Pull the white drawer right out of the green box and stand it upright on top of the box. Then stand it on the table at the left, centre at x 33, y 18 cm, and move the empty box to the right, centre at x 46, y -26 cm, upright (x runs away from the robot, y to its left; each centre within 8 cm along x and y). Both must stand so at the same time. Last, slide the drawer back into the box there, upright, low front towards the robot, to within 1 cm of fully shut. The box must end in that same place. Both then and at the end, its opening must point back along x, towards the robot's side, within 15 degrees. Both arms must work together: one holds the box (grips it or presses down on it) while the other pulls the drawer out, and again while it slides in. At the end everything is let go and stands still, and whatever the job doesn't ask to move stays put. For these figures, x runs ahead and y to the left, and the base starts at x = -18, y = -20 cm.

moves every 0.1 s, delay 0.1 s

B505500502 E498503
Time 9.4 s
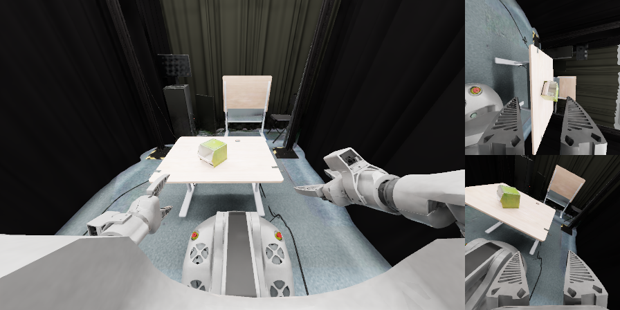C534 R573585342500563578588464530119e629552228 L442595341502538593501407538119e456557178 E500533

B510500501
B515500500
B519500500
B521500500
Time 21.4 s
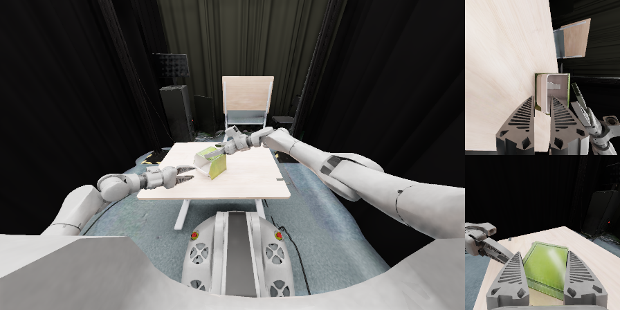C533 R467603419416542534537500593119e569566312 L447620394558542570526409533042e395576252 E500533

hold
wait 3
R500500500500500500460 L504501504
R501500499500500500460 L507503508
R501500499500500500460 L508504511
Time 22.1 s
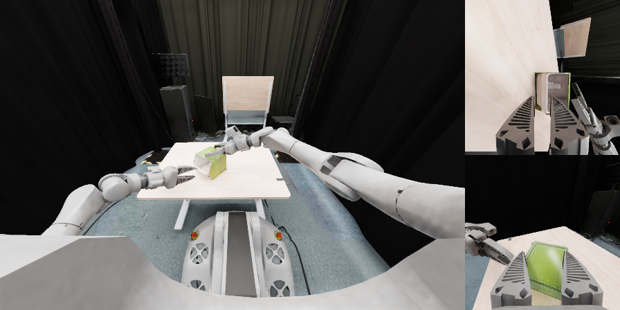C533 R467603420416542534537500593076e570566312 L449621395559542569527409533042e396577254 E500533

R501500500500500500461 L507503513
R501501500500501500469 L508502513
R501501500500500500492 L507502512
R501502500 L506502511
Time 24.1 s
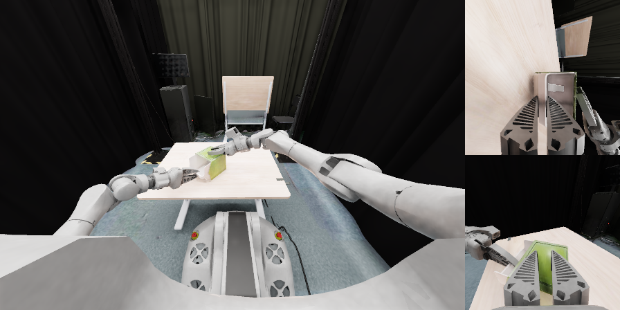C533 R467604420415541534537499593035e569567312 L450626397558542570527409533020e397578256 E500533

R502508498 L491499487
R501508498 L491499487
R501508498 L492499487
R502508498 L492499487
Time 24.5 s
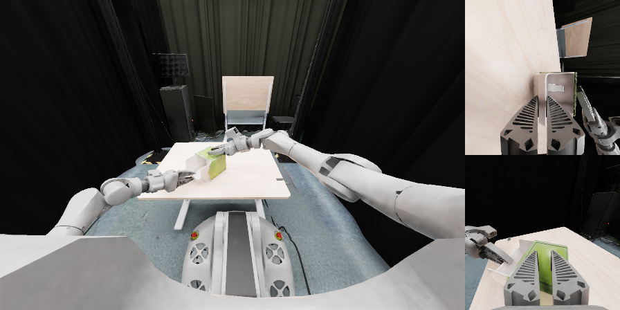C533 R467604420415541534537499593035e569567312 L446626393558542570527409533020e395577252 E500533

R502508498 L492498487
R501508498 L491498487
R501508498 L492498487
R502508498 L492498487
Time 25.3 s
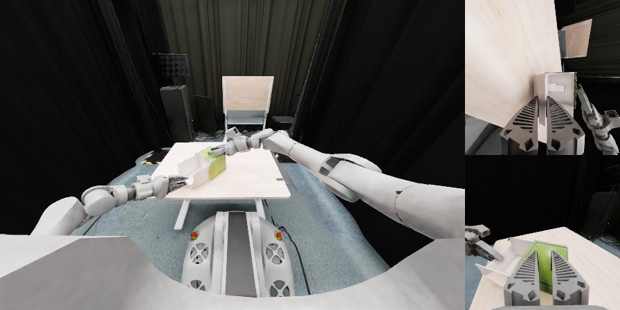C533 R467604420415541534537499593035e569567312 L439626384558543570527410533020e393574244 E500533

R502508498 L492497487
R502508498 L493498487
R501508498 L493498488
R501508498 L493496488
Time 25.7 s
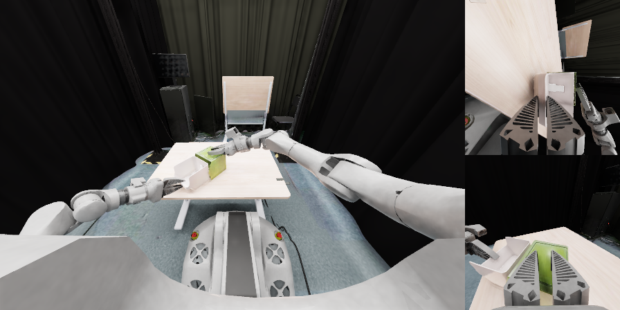C533 R467604420415541534537499593035e569567312 L435626379558543569527410533020e392572240 E500533

R502508498 L492494488
R502505497 L495489491
R503503497 L497486494
R506499497500501498500 L499485497
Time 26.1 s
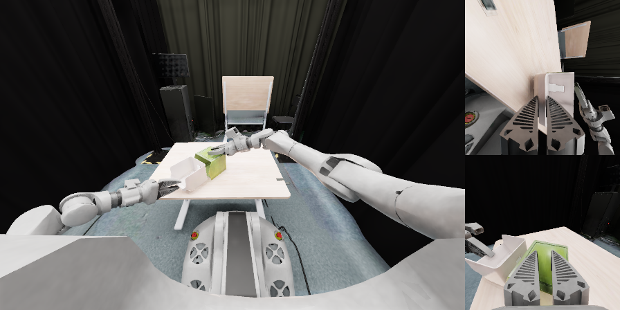C533 R467604420415541534537499593035e569567311 L432624376558542570527409533020e391571237 E500533

R507496497 L501485500
R510496497502501498500 L500484502
R512497497504502497500 L499483503
R514499496504502497500 L500483502
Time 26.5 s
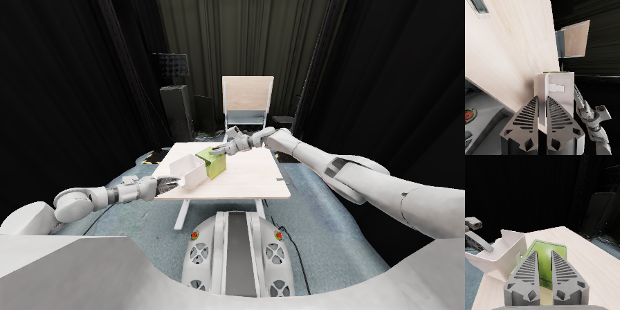C533 R470602418417543537538495592035e574568310 L433617376559542569527409533020e390569236 E500533

R514501495504502496500 L500483502
R514501496504502496500 L500483502
R514501496504502496500 L500483503
R515501497505502496500 L500483503
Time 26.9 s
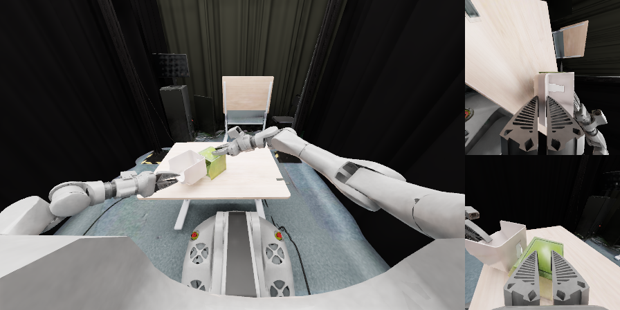C533 R475602416421545541540488591035e581570306 L434611376559542569527409533020e388567236 E500533

R514501496505502496500 L500483503
R514501496504502497500 L500484502
R513499496504502497500 L500484502
R513498497504502496500 L500484502
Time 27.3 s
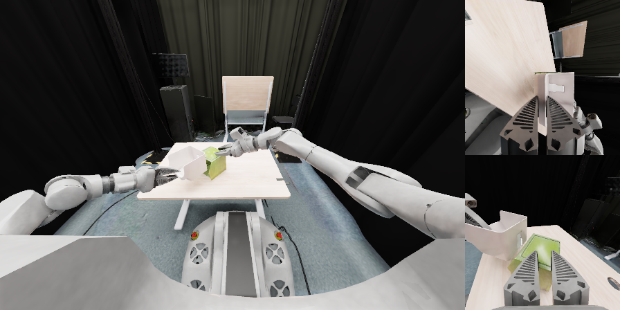C533 R479601415424545546541480589035e586571303 L434606377559542569527409533020e387565236 E500533

R511497497504501497500 L500485502
R509498498503501498500 L500489502
R508496498503501498500 L500488502
R509493498503502497500 L500485502
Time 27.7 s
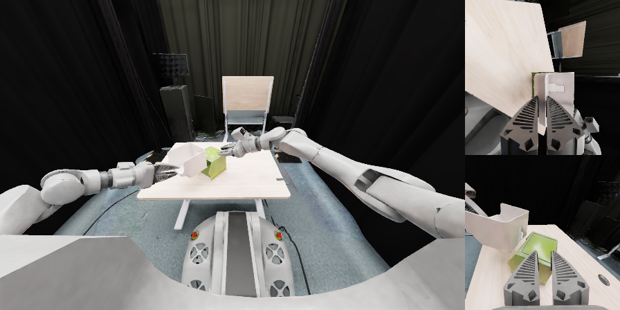C533 R482599414426546549541474587035e590571301 L434601378559542569527409533020e386563236 E500533

R511492498504502496500 L501483503
R511493497504502496500 L501483502
R511493497504502497500 L500482502
R511493497504502497500 L500483502
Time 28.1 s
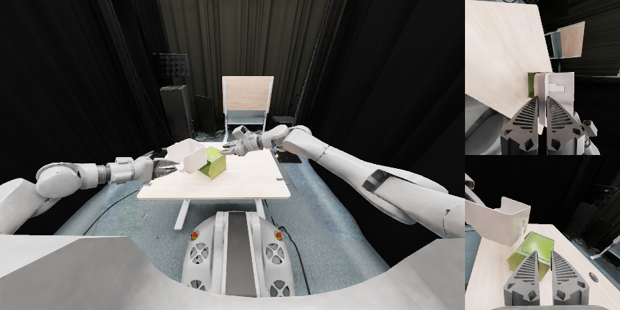C533 R486596412429546553542467585035e594571299 L435595378558542569527409532020e385562237 E500533

R511494498504501497500 L501484502
R507497499502501498500 L501490502
R503499500 L500495501
L499497500
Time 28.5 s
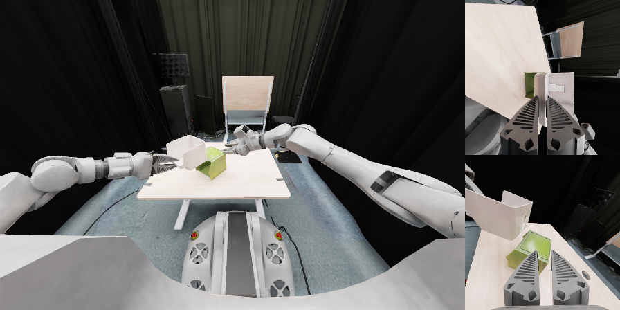C533 R488594412431547556542464583035e596570298 L435592379558542569527409533020e384560237 E500533

L500497500
L500497501
L499497501
L499498500
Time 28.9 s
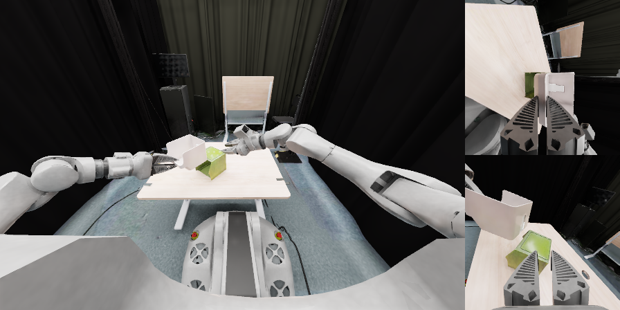C533 R488594412431547556542463583035e596570298 L435591379559542569527409532020e384560237 E500533

hold
hold
hold
R498501495504500498500 L503500504499500500490
R496503490507501496500 L506501507
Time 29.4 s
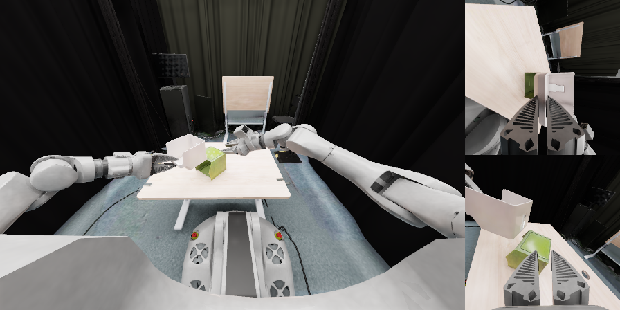C533 R488593412432546557543461582035e597571297 L435591379558542569526409533020e384560238 E500533

R494506486508501494500 L508500509
R494506485508501494500 L508498510
R494505485508501495500 L508498511500500501490
R495506485507501495500 L508499511
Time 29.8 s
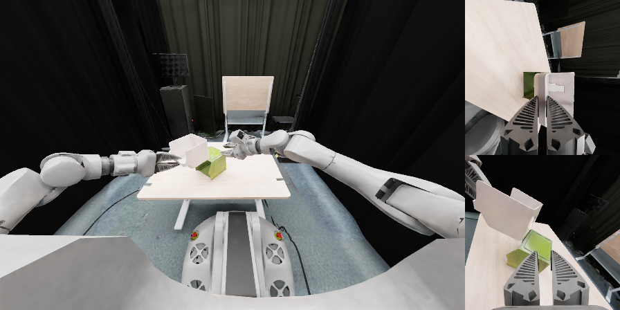C533 R486595407437543564541448575035e598573294 L439591383559543569526410534020e384560241 E500533

R495506485507501495500 L507500510
R494505486508501494500 L507500510500501502490
R494505486508501494500 L508499511e497495511
R494503486508501495500 L506499511
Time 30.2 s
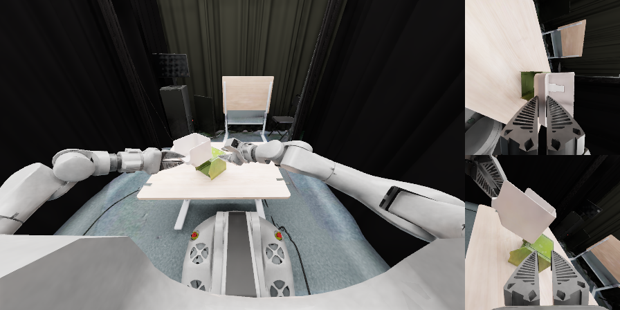C533 R484596402441541570538437568035e598575291 L442592386559544568527410534020e384559245 E500533

R493503486508501495500 L506499511
R493504485508500495500 L506499511
R493503486508500495500 L506498511500499501490
R494504487508501495500 L506498511
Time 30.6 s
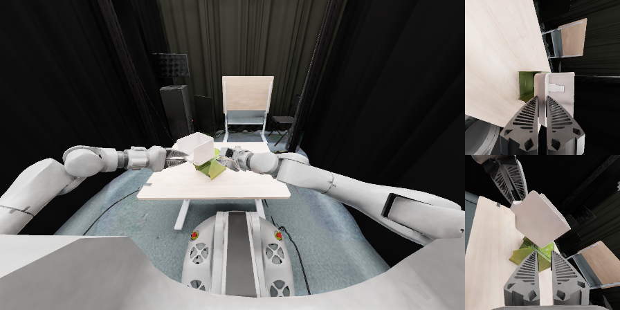C533 R482598396445536575533427560035e598577288 L445592390558544568527410535020e383559249 E500533

R493503487508501495500 L507499510
R492503486508501495500 L507500511
R492502486509501495500 L507499511500500502490
R492502487509501495500 L506499511
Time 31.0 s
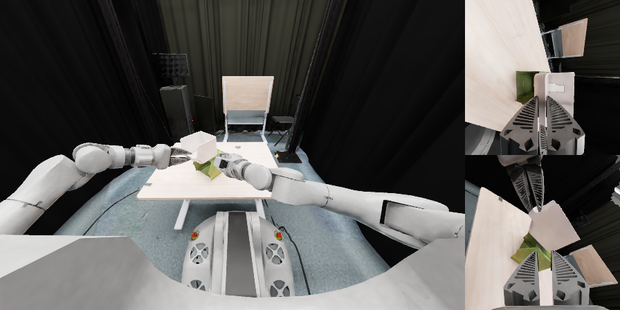C533 R480599391449531580528418550035e596580286 L448592393558545568528411536020e384559252 E500533

R491503489509501495500 L506498511
R490502490510501495500 L506499511
R491503491510502494500 L505499511
R490504493510502494500 L505499511e499495512
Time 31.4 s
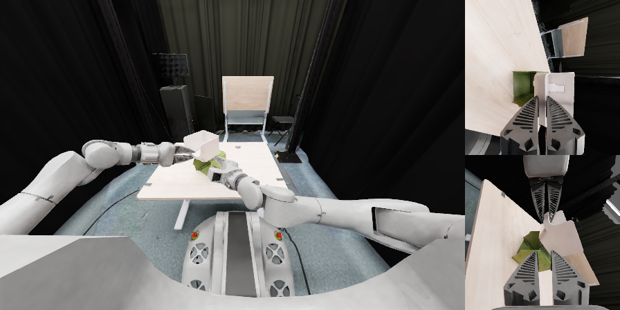C533 R476601387453524585522410538035e593582285 L451592397558545568528411535020e384559256 E500533

R489504496510501494500 L506500510500500501490e499494512
R489504497510501494500 L505498510
R492502498507501496500 L503497508
R492503498506501497500 L503498507
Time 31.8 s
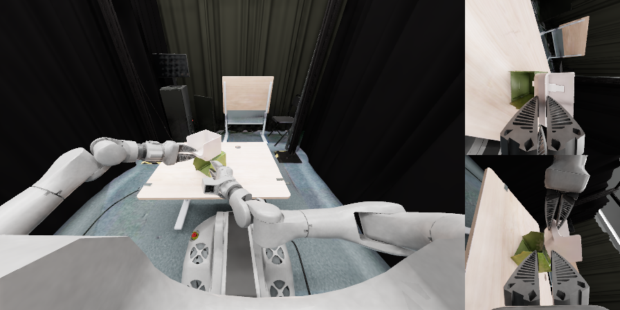C533 R473603385456517588516405527035e588585285 L453592399557546568529411536020e384558259 E500533

R492503499506501496500 L504500507500500501490
R492505498506501496500 L504500508
R492503499507501496500e488509492 L503499508
R493504499506500496500e489509490 L502499506
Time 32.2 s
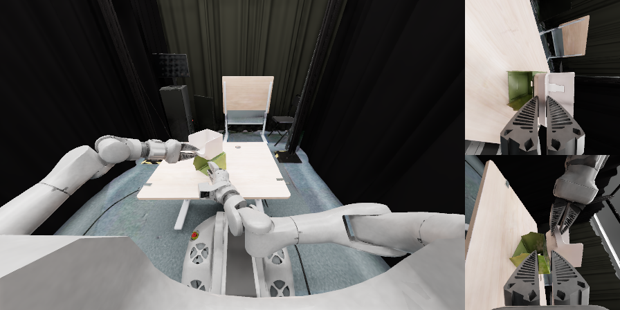C533 R470603385459510591511402516035e583587285 L455592402558546567529411536020e384558262 E500533

R494508496 L501500504
R494505497502500498500 L501502504
R494504497503500498500 L501504504e499495505
R495504498504500498500 L501503504e499495504
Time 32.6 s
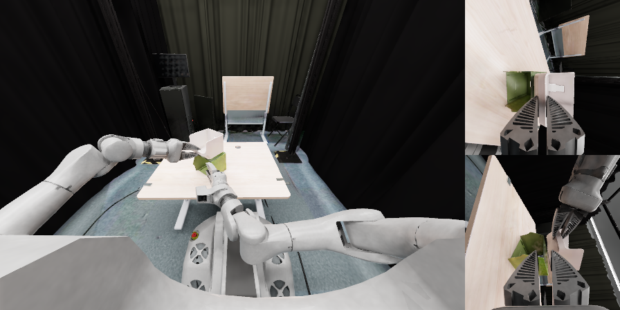C533 R469605384459508591508401512035e580589282 L456592403557547567529411536020e385558264 E500533

R495504498504500498500e492507491 L500501504
R494504498503500498500e491507490 L502500504
R494506497502500498500 L502501504500500501490
R496504498 L501500503
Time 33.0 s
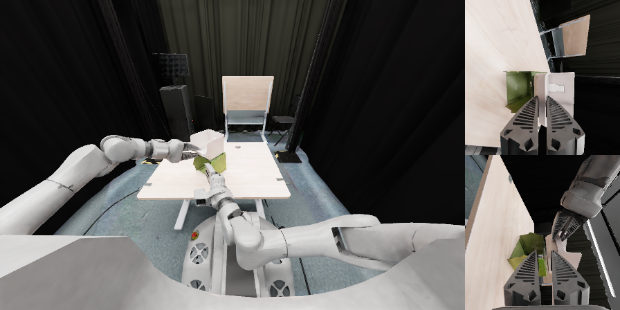C533 R467606384460505592505400507035e577591280 L457593404557547567529412536020e384557265 E500533

R496502498501500499500 L499501502
R496502498502500498500 L499503502
R496502498502500498500e494506489 L500503502
R497502499502500499500e494507487 L501503501
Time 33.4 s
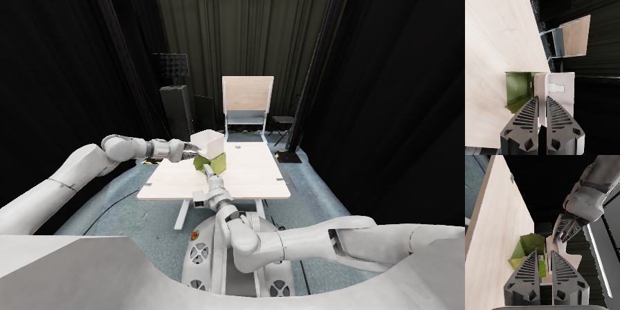C533 R467605384461502592503400504035e576592279 L457593404557547567530412537020e385557265 E500533

R496508496501500499500 L501502501
R496504497502500498500 L501503501
R496501498 L501503502
R496502499502500499500e495505491 L501503502
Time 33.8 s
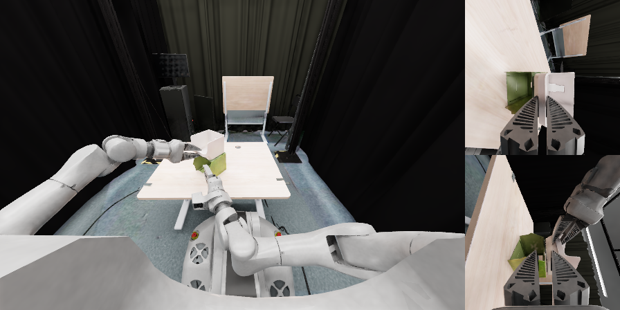C533 R466607383461502592502400503035e574593276 L457594404557547567530412537020e385558265 E500533

R497501500503500499500e494505488 L501502502
R495506497501500498500 L501502501
R496505497 L501502501
R497502498 L501502500500500500523
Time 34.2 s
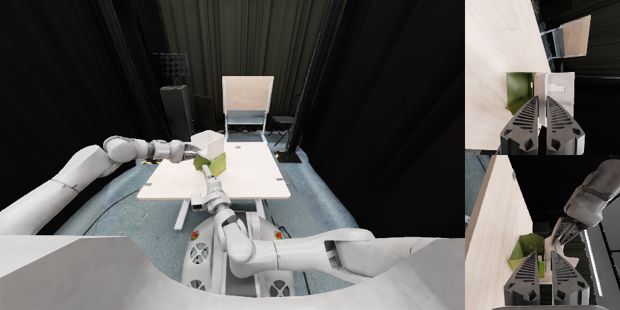C533 R465608384462500592501400500035e572594274 L457595405557547568530412537020e385558265 E500533

Re499504490 L501502500500500501523
Re499504488 L501501500500500501521
R498505497 L500502499
L500502499
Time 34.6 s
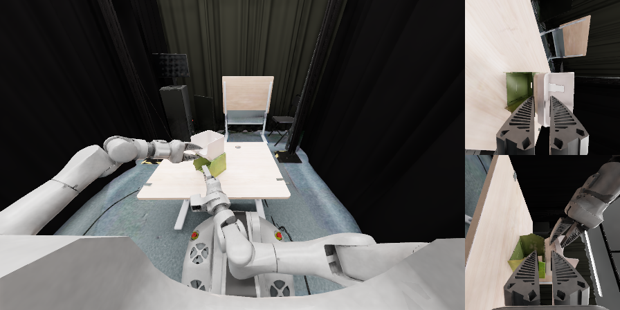C533 R465608383462500592500400500035e571595271 L457594405557547568530412537040e385558265 E500533

hold
hold
Re499503492
Re499502493
R499504498
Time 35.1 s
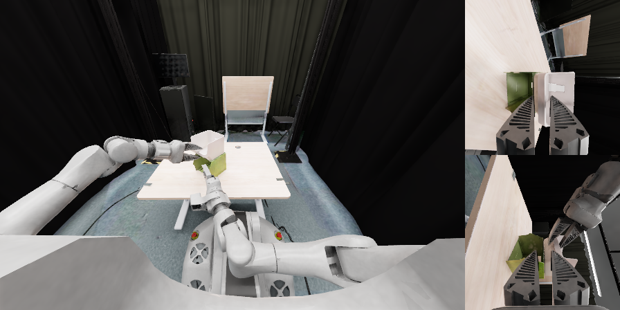C533 R465608383462500592500400500035e571596270 L457595405556547568530412537040e385558265 E500533

hold
hold
hold
hold
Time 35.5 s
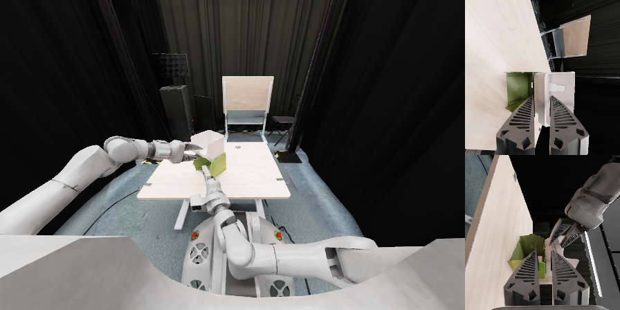C533 R464608383461500592500400500035e571596270 L457595405556547568530412537041e385558265 E500533

hold
hold
hold
hold
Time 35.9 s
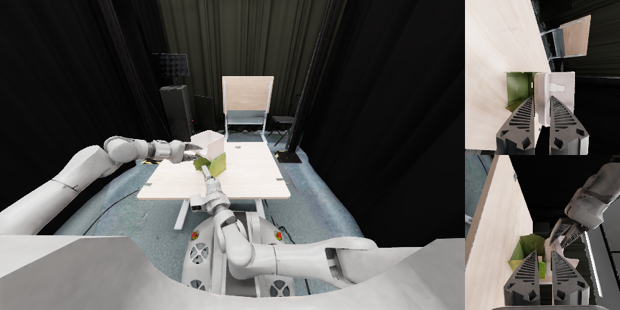C533 R464608383462500592500400500035e571596270 L457595405556547568530412537041e385558265 E500533

L500500500500500500460
L500500501500500500460
L500500501500500500479
L500500501500500500481
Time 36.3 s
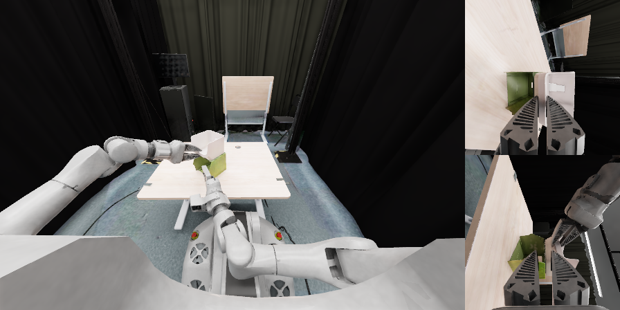C533 R464608383462500592500400500035e570596269 L457595405556547568530412537020e385558265 E500533

Re499502492 L498495501500500500481
Re499503491 L496489501501500500481
R499504501500501500500 L492487503
R500500506501503500500 L491489503500499499490
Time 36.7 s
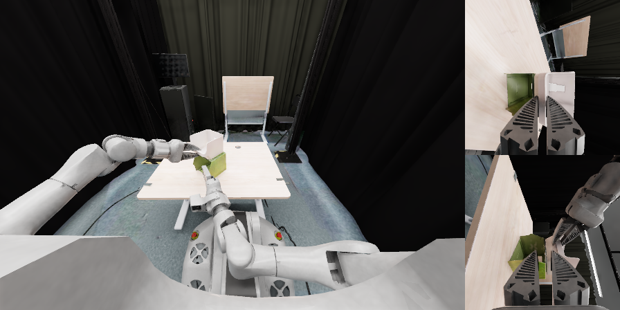C533 R464608383462499592500400499035e568597268 L455593405556547568530412536020e385557265 E500533

R500499511500505500500 L488493504500497499490
R499499514500507500500 L487494505501496499490
R498498516500507500500e468502491 L487497505500497499490
R498497516500507501500e468501490 L487498505500497500490
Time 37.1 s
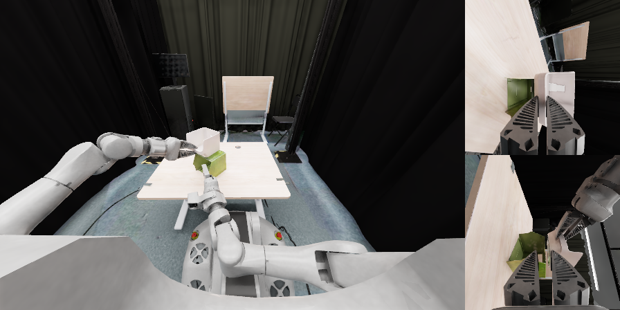C533 R464607389470499595499400498035e561597267 L450592407553548570529412538020e384556264 E500533

R495503512499506501500 L485497506501496500490
R496501514499507500500 L485497506501496500490
R498502515499507500500 L487498505500496499490
R498501516499504500500e475496495 L486497506500496499490
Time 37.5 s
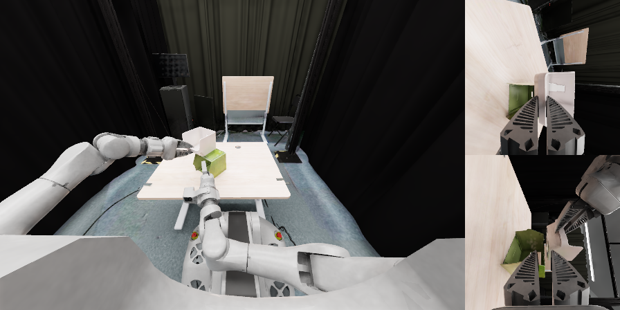C533 R463608393477499597499400499035e550596266 L445591409550548573527412539020e384556264 E500533

R498501516e482497496 L485498505501496499490
R496504512499501500500 L485499505501496500490
R497502513 L485500505500496500490
R497501514 L485498506500496499490
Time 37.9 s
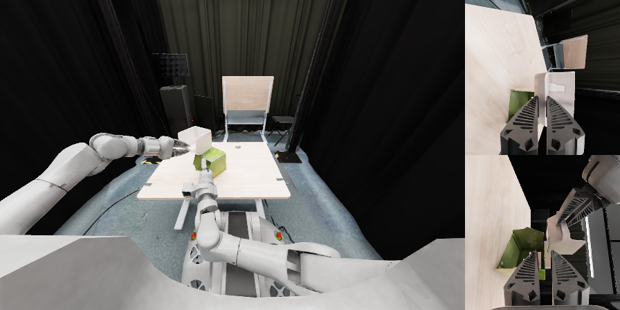C533 R462608400480499598499400499035e543594266 L439591411546547575525412540020e384556263 E500533

R498501516 L484498506500496499490
R498501516500501500500 L484498505500496500490
R498501516 L485499505500497500490
R497502515 L485499505500497500490
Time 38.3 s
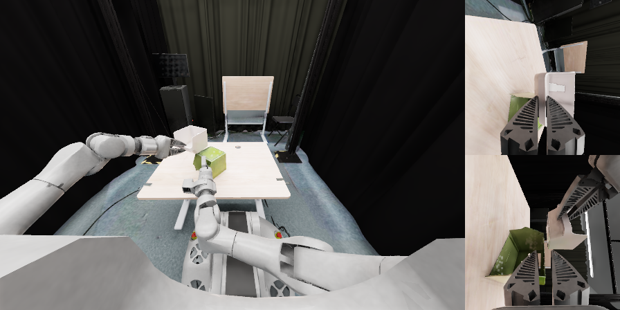C533 R461608406481499598499400499035e539592269 L433592413542548577522412542020e384556262 E500533

R498501515 L485498506501496500490
R498501514 L484496506501496500490
R498501514 L485497506501496499490
R498502515 L485498506501496499490
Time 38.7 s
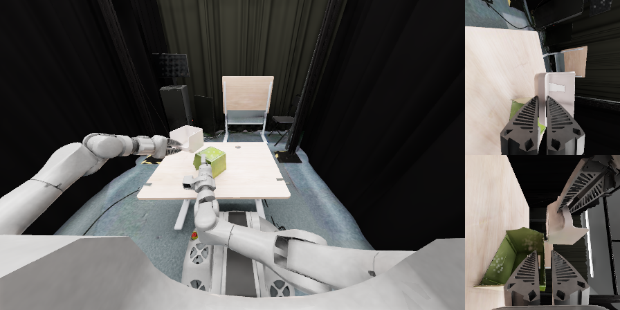C533 R460607411481499598499400499035e535590272 L428592415538548579520412543020e383556262 E500533

R498502514 L485498505501496500490
R499502509499501501465 L485499504501496500490
R500502504499501501465 L486501503500496499490
R500502501499500500484 L487505500500496499490
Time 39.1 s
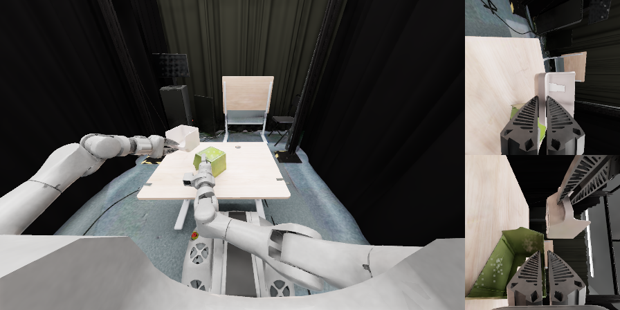C533 R459607414482499598500400499004e533588274 L422592416534547581518412544020e384557261 E500533

R501503501e504500504 L488507497501495500490
R503501502 L493509494501496500490
R507498504500499500500 L497510492
R510496504500497500496 L497510491500498499490
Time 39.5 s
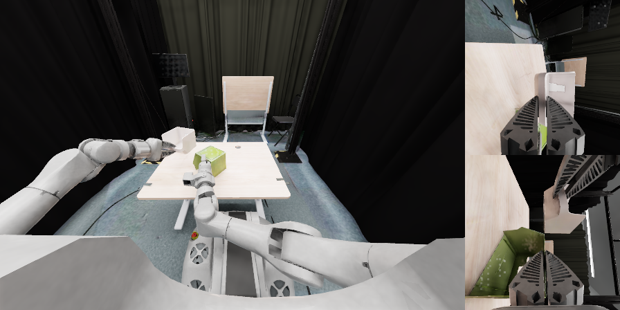C533 R460607415481499598500400499004e536589275 L418596414529547583516412544020e384558258 E500533

R511495504500495500496 L498510491500497500490
R513495504500494500496 L499511491
R514496504501494499496 L498511491501498499490
R514498505501495499496 L497511491
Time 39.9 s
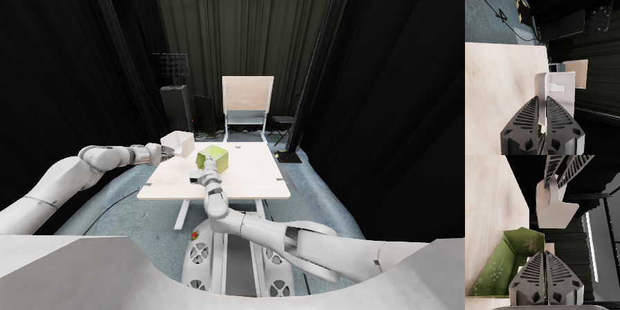C533 R465606416474500597500400500004e547592277 L417600411526547584515412545020e384560254 E500533

R515499506501495499496 L498511491500498499490
R514499506500495500496 L499510491500497500490
R515500505500495500496 L499509492
R515499505500494500496 L498510491501498499490
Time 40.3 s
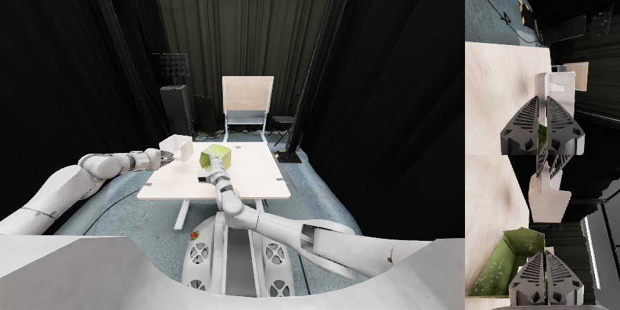C533 R470605418467500595500400500004e557593279 L416605407524548585513412546020e385562249 E500533

R515500505500494500496 L497510491501498500490
R515500505500495500496 L498511491500497500490
R515500505500495500496 L498509491
R515499506501494500496 L498509492501498499490
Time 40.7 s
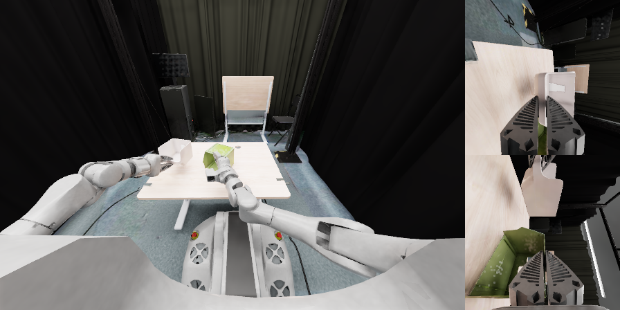C533 R475606420460500592500400500004e567592280 L415610403521548585512412546020e386564245 E500533

R515498505501495499496 L498509492501498499490
R515499505500495499496 L498510491501497500490
R514499505500495500496 L497509491
R515499506500495500496 L498510491500498499490
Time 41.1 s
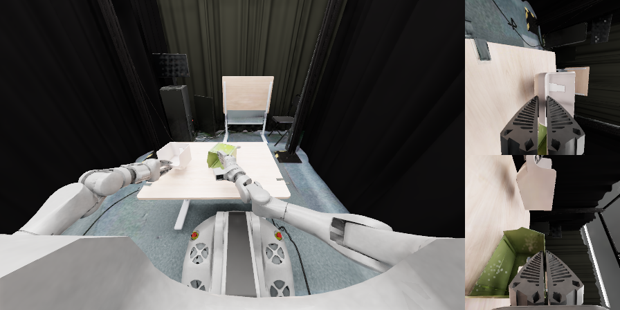C533 R481606422454500589500400499004e576591281 L414614400518547586510412546020e387566242 E500533

R514499505500494500496 L497510492500498499490
R515499505500494500496 L497509492501497500490
R516500506500495500496 L497509491
R516500507500495500496 L499510491500498499490
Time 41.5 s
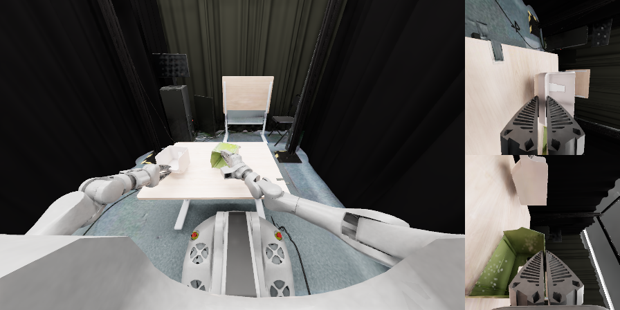C533 R486606423447500585500400500004e582588283 L413619397516547587509412546020e389568238 E500533

R515499506501495500496 L498510491500498499490
R515499506501495500496 L498508493
R515500506500495500496 L498509493501498500490
R516499507500495500496 L498509496
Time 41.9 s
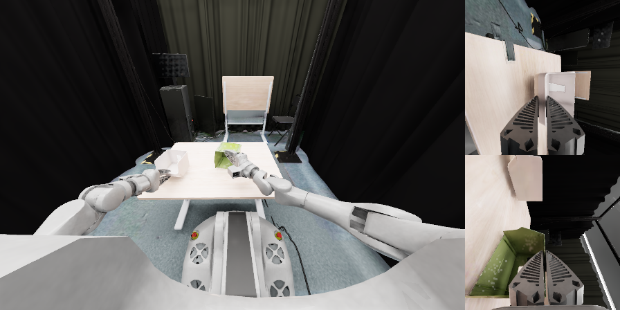C533 R490606425441499581500400499004e586586285 L412622394514547587507412547020e390568235 E500533

R516498507500495500496 L501510498
R516498507500496500496 L500509500
R516498506500496500496 L501505500500500500523
R516499506500495500496 L501500500501500500523
